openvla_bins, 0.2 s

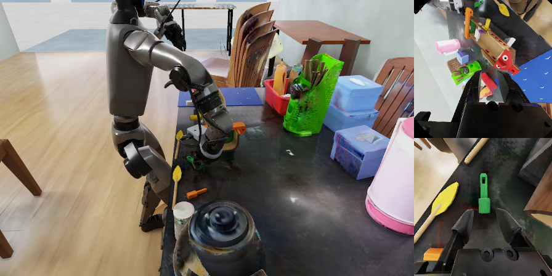R -18 81 802, -31 54 78, 77 -34 54, 40. L -94 -347 1002, 50 87 -5, -41 29 86, 28. Camera 519, 0 -84 -54

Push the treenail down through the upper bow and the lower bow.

126 131 132 128 128 128 126 128 128 128 128 128 128 88
